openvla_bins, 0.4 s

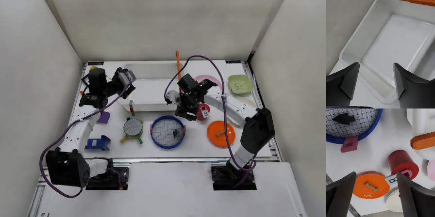R 134 21 940, -22 36 91, 19 -90 40, 68. L -153 -122 876, 66 -42 62, 56 83 -3, 57. Camera 959, 0 -52 -85

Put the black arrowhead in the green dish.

100 156 136 122 115 135 201 128 128 128 128 128 128 168
